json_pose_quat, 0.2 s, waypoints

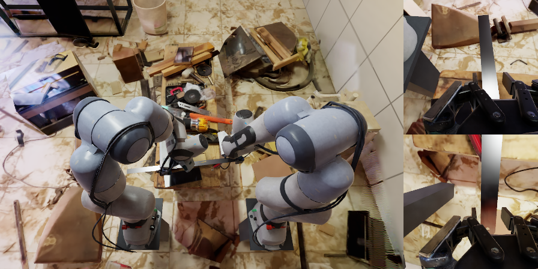R 283 -173 21, -19 -2 -98, 98 11 -19, 47. L 232 240 29, -8 69 -72, 99 12 0, 48. Camera -164 11 1118, 48 0 -88, 0 -100 0
{"right": {"position": [0.283, -0.173, 0.021], "rotation": [0.062, -0.662, -0.743, 0.071], "gripper": 0.047}, "left": {"position": [0.232, 0.240, 0.029], "rotation": [0.282, -0.615, -0.693, -0.249], "gripper": 0.048}}

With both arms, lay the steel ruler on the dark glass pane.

{"right": {"position": [0.283, -0.176, 0.021], "rotation": [0.062, -0.663, -0.743, 0.072]}, "left": {"position": [0.232, 0.240, 0.024], "rotation": [0.276, -0.616, -0.697, -0.242]}}
